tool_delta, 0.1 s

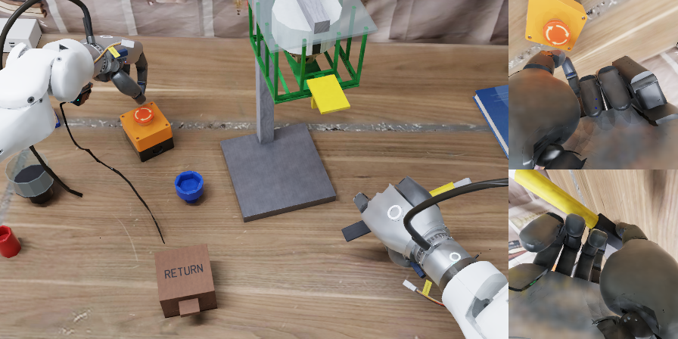R 180 770 488, 17 81 57, 38 48 -79, 19, tips -45 -145 237, -45 -176 237, -11 -127 172, 11 -127 167, 23 -134 139. L -214 768 754, 0 100 0, -16 0 99, 0, tips -61 160 214, -64 166 216, -32 148 128, -13 150 125, 2 166 111. Camera 892, -2 80 61, 100 2 0

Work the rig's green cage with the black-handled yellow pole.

R492492488511506485481t500500500 L500500500t500500500i500500500
